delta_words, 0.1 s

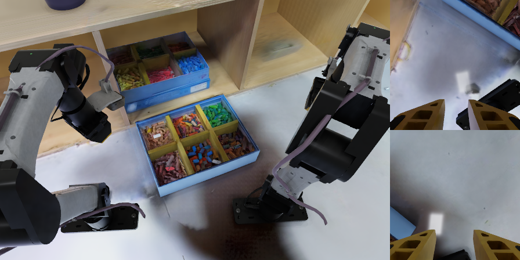R 348 524 437, 5 99 15, 93 0 -37, 34. L -239 530 362, 10 99 10, 80 -2 -60, 20. Camera 710, 1 82 58, 100 -1 0

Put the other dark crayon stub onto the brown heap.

done
